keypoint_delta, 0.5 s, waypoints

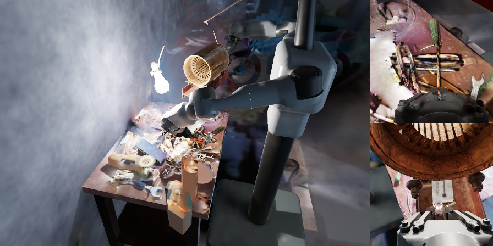R 235 651 1528, -34 85 -41, -79 -2 62, 18. L 79 907 1130, 53 74 41, 64 -3 -77, 5. Camera 925, 0 57 82, 100 0 0

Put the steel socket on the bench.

R500500500493500506509500494 L498503499514499485489500515
